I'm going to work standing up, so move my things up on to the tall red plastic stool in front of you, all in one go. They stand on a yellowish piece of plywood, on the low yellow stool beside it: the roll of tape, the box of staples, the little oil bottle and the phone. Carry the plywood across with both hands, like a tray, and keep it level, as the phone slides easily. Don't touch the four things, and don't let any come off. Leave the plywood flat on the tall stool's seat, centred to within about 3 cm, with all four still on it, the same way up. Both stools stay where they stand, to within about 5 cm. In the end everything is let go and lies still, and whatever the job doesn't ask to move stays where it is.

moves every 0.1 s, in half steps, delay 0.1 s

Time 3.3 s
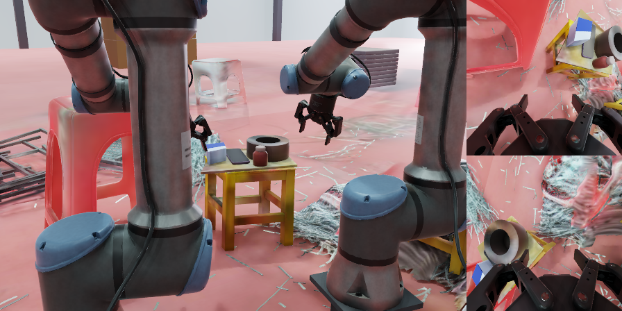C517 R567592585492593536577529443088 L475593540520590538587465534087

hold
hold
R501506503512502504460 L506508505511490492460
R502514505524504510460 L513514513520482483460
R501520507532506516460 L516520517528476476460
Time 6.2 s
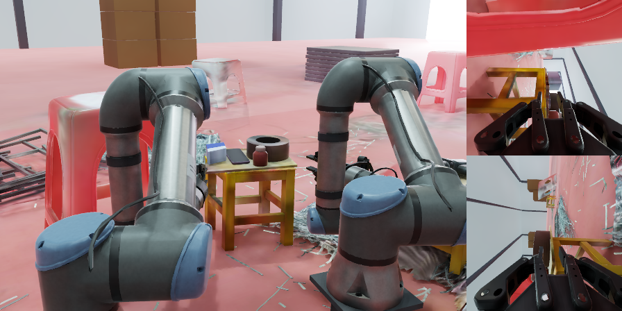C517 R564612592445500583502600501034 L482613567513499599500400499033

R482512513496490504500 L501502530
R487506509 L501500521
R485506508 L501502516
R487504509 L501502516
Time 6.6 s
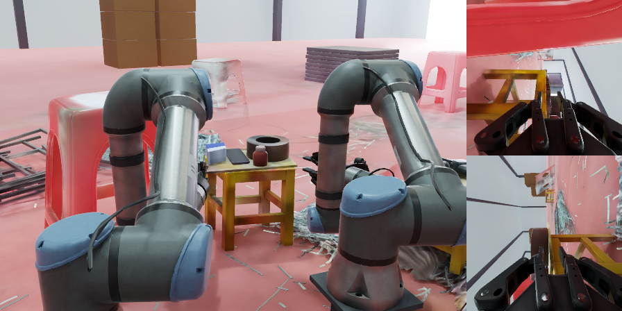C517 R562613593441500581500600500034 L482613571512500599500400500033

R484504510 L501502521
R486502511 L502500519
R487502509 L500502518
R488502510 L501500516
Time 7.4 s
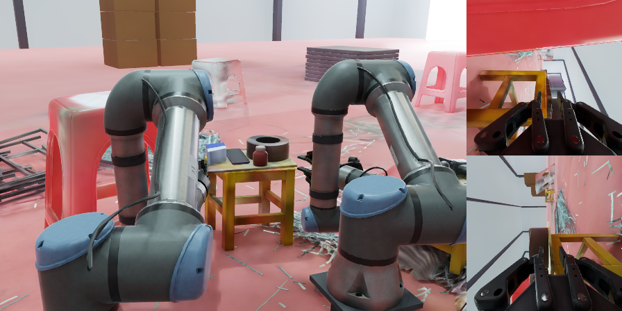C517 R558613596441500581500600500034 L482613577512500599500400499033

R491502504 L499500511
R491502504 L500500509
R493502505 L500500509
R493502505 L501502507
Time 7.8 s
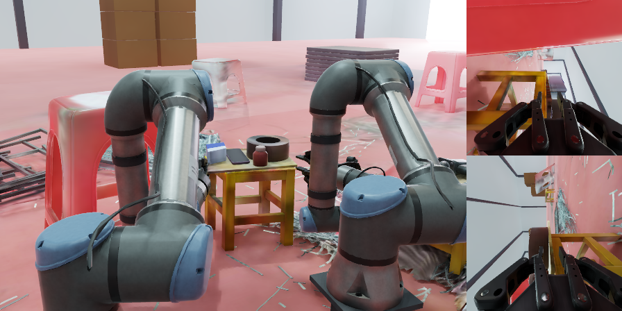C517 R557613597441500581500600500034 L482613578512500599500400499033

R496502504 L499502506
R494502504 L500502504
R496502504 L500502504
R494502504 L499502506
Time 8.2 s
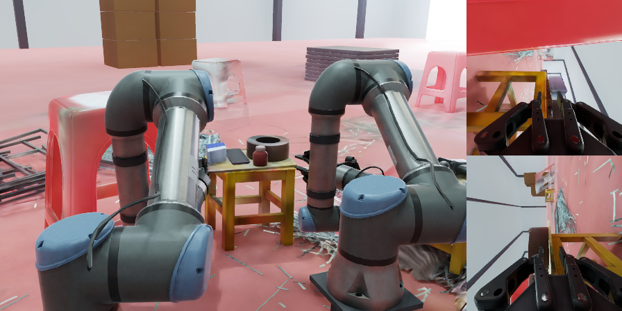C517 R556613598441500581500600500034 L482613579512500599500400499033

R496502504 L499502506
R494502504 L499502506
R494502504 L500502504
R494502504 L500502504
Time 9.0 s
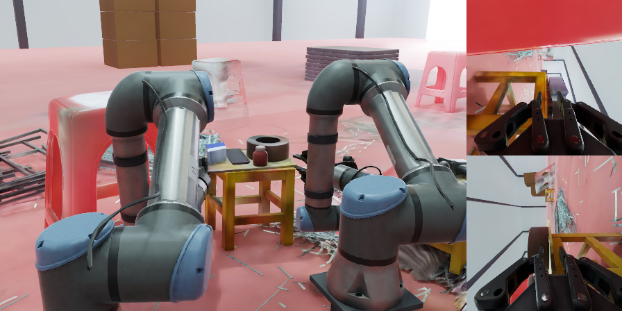C517 R555613599441500581500600500034 L482613582512500599500400499033

R497502501
hold
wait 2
L499502502500500500466
L501500503500500500466
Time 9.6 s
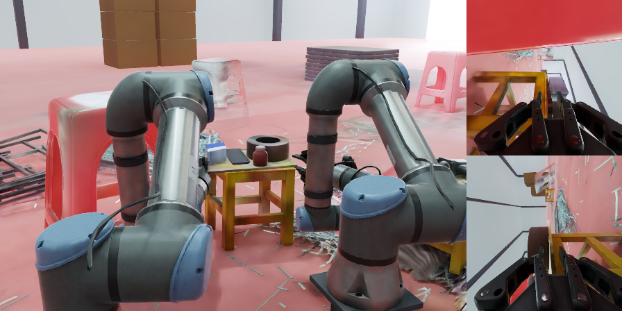C517 R554613599441500581500600499034 L482613582512500599500400500032

L501500503500500500468
L499500502500500500485
L500498500501500498491
L500498500501500498491
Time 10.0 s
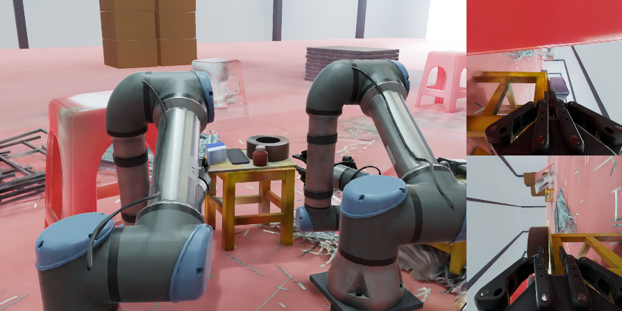C517 R554613599441500581500600499034 L482613582512500599500400500009

L504496502500500500491
L504496504
L511498510
L516496513
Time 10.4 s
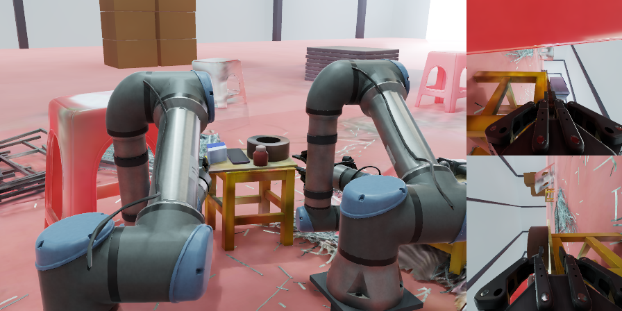C517 R554613599441500581500600499034 L483613583512500599500400500009

L518498513
L516500513
L511502510
L508502506
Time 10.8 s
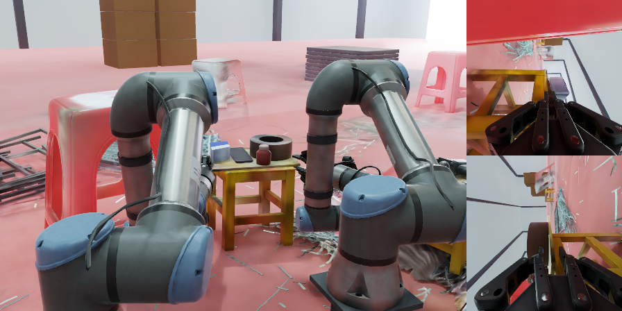C517 R554613599441500581500600499034 L486612585512500599500400500009

R499500502500500500466 L504502502
R499500502500500500466
R499500502500500500467
R500500500500500500483
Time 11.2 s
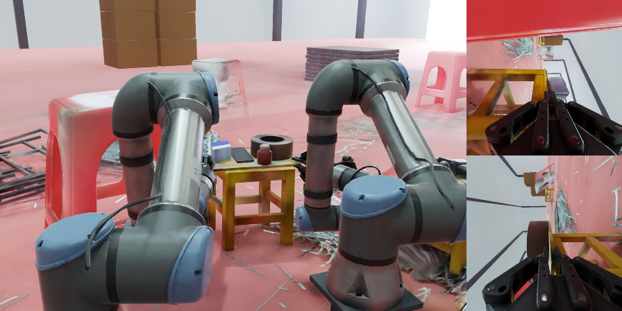C517 R554613599441501581500600499009 L486612585512500599500400500009

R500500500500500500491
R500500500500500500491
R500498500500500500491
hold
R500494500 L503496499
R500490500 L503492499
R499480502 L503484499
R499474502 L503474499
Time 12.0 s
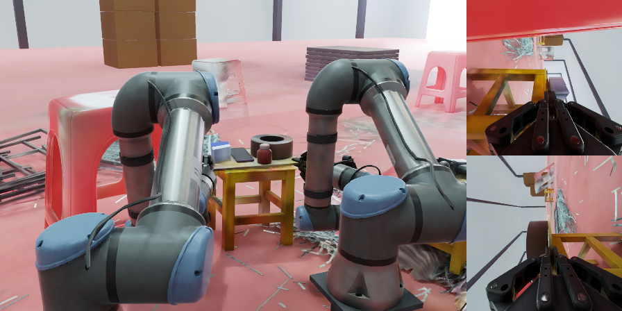C517 R554612599441501581500600499009 L486612585512500599500400500009

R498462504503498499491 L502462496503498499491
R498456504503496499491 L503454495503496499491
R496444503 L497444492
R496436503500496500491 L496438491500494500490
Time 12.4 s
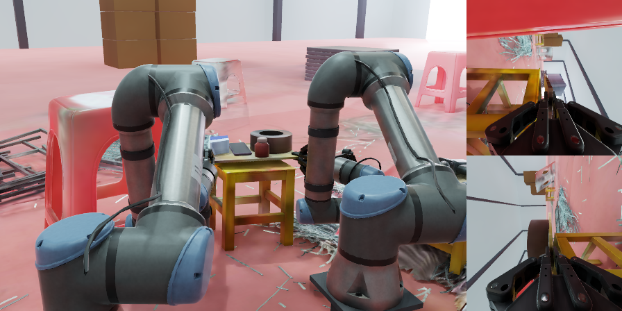C517 R554605600440501580500600499006 L487605584510499599500400499003

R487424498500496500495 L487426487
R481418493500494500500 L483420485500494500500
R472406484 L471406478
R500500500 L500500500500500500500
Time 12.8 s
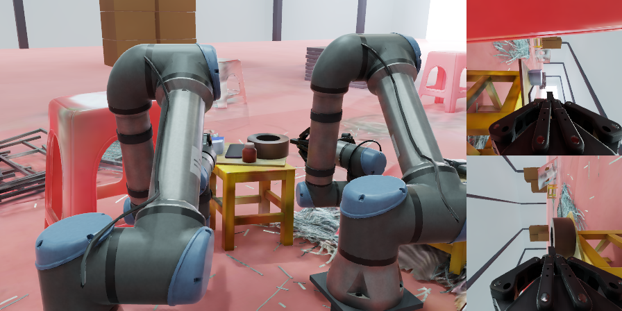C517 R551591599437501578500600499000 L484591582507499600500400499000

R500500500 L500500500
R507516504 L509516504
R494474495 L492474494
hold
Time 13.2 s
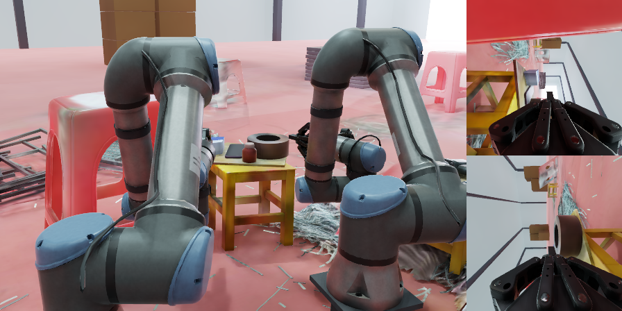C517 R551591599437501578500600499000 L485591582508499600500400499000

hold
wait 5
R508502502500502500534 L498512504500494500534
R516506504500504500534 L496522504500490500534
R521510504500506500533 L496530507500488500532
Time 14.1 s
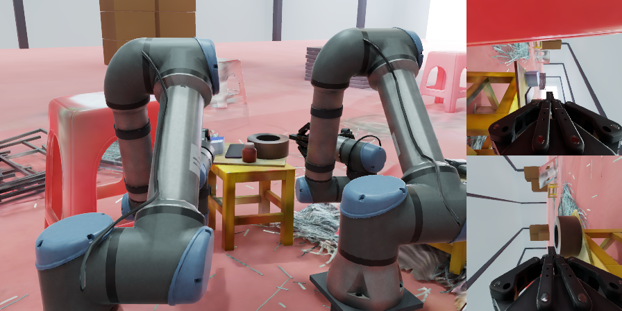C517 R552592599438501579500600499013 L484593582505500600500400500015

R521510504500506500520 L495528506500490500519
R521512504500506500509 L496528509500490500505
R522512505 L494528508500490500500
R521512504500506500500 L496528509502490501500
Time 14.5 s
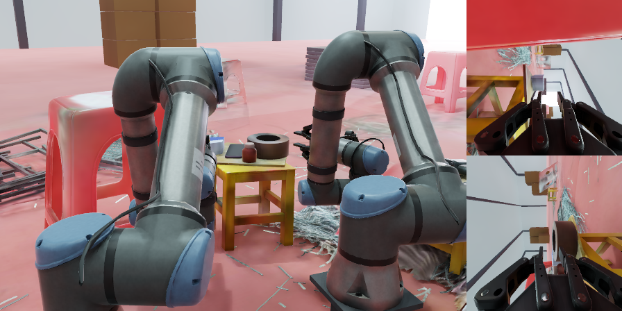C517 R556594599441501581500600499034 L482598583498500600500400500033

R519512503 L496528509502490501500
R520514501500506500500 L496526509500490500500
R519514503500506500500 L493526510500490500500
R519514503500506500500 L493526510500490500500
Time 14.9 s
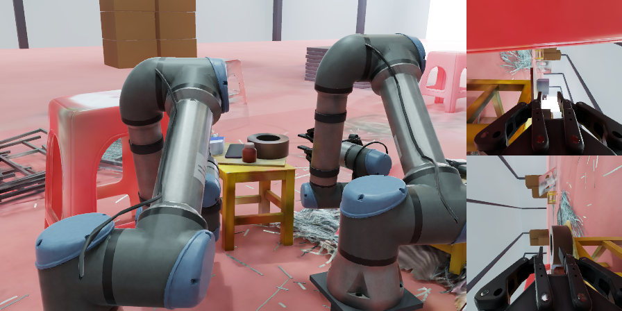C517 R559596600444500583500600500034 L481603585492500600500400500033

R519516503498506499500 L494528513500490500500
R518516500498506499500 L494526513500490500500
R518516500 L492526516500490500500
R515518501500506500500 L491524518500490500500
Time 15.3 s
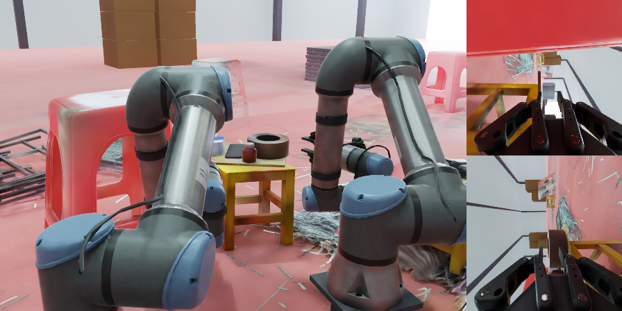C517 R562599600447501585501600499034 L479608587485499599500400500033

R517518502 L493522519500490500500
R515518501500506500500 L492518521500492500500
R513520500500506500500 L491516522500494500500
R513520502500506500500 L491510527
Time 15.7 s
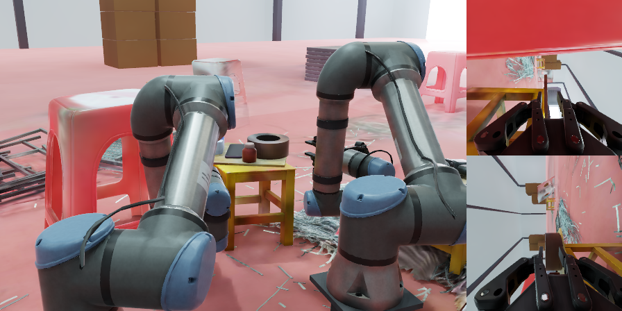C517 R565602600450501586501600499034 L478612591480500598500400500033

R511520501500506500500 L488508528
R506512501 L492502521
R507512499 L493502519
R504512500500502500500 L495500518
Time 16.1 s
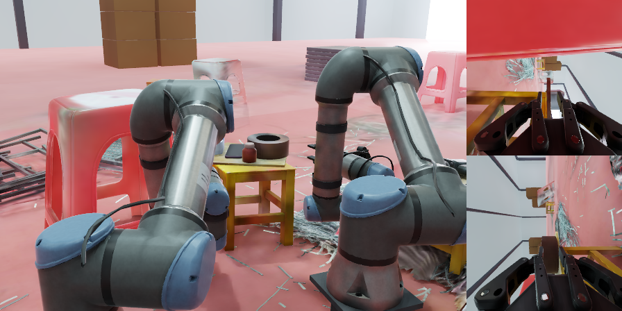C517 R567605601452501588501600499034 L476613595479500598500400500033

R504514500 L495500520
R504512500 L495500518
R503512499 L495500518
R504512500 L495500518
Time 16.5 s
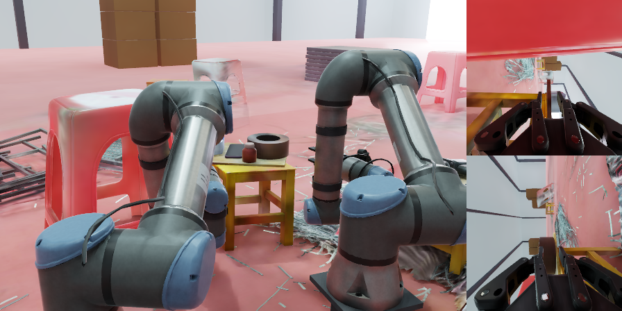C517 R568607600453501588501600499034 L475613598479500598500400500033

R504510500 L495498515
R502510501 L495498513
R502508501 L496500512
R502508501 L498500513
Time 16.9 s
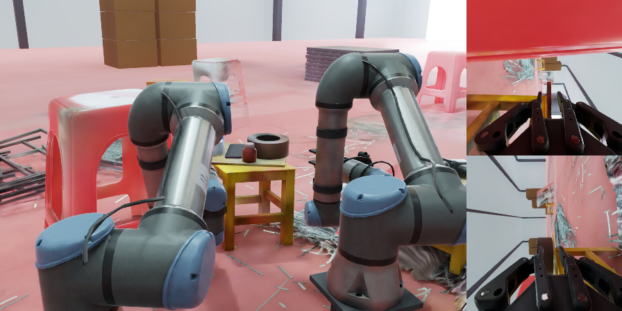C517 R568609601453501588501600499034 L474613600479500598500400500033

R503508499 L496500512
R503508499 L497500510
R503506499 L497500510
L498500508
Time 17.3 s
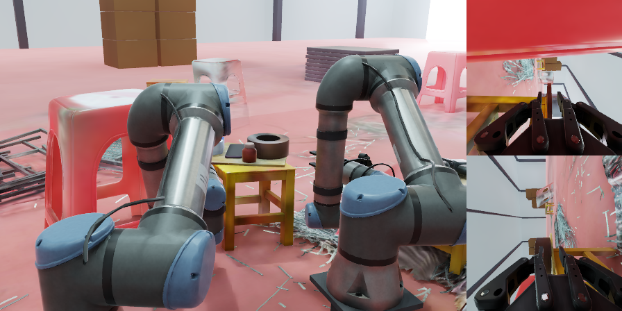C517 R569610600453501588501600499034 L474613602479500598500400500033

R500504500 L498498508
R500504500 L499500506
R500506500 L499500506
R500504500 L497500505
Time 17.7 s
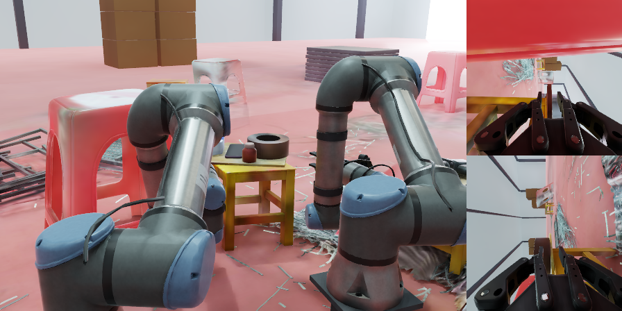C517 R569611600453501588501600499034 L473613603479500598500400500033

R500504500 L497498505
R502504501 L498500508
R502504501 L498500508
R503504499 L499500506
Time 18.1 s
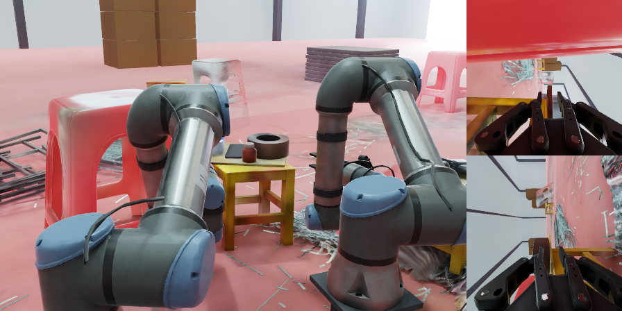C517 R569612601453501588501600499034 L473613604479500598500400500033

R501504498 L499498506
R500504500 L499498506
R500504500 L499500506
L498500504
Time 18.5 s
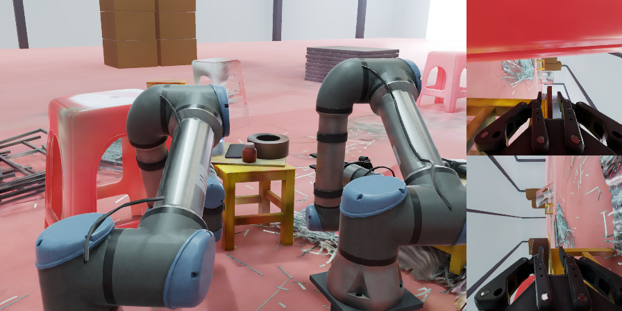C517 R569612600453501588501600499034 L473613605479500598500400500033

hold
hold
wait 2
L501498503500500500466
L503498504500500500466
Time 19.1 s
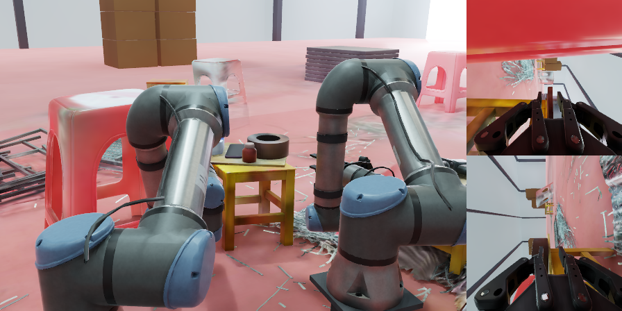C517 R569613600453501588501600499034 L473613605479500598500400500032

L503498504500500500468
L502500501500500500485
L503500499500500500491
L503498499500500500491
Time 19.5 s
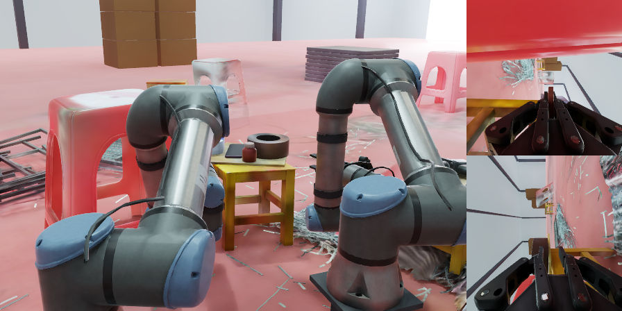C517 R569613600453501588501600499034 L473613605479500598500400500009

L504498497500500500491
L505498494
L507498490
L509496487
L512496481
L513494478
